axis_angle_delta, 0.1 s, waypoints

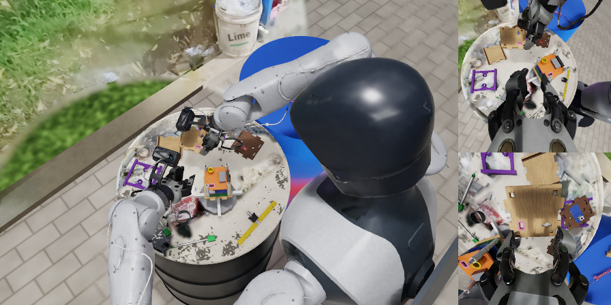R 507 -38 136, 36 19 -91, 49 -87 1, 79. L 425 112 214, 22 -82 -54, -92 -35 16, 24. Camera -13 398 1192, 36 -37 -86, -72 -70 0

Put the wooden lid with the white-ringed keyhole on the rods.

right position: 2.3 6.4 4.0; rotation: 0.58 -0.81 0.13 24.0; gripper: 7.5
left position: 2.7 1.5 -1.2; rotation: -0.81 0.16 0.56 22.8; gripper: 2.5
